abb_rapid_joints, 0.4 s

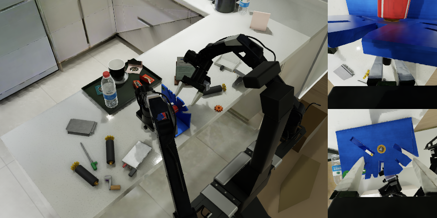R joints 16 138 -103 42 45 117, 405 -83 109, -7 74 -67, -99 5 16, 98. L joints -27 136 -101 39 3 63, 426 126 75, 23 -10 -97, -97 -3 -22, 18. Camera -235 649 1148, 48 -45 -75, -69 -73 0
T_ROB_R: MoveAbsJ [15.8,137.9,-103.0,41.9,44.9,117.2], vmax, fine, tool0;
T_ROB_R: g_MoveTo 98.0;
T_ROB_L: MoveAbsJ [-27.4,136.0,-101.4,38.6,2.6,62.9], vmax, fine, tool0;
T_ROB_L: g_MoveTo 18.3;

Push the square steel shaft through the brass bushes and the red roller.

T_ROB_R: g_MoveTo 98.9;
T_ROB_L: MoveAbsJ [-27.7,136.7,-103.3,40.3,2.2,62.1], vmax, fine, tool0;
T_ROB_L: g_MoveTo 2.6;
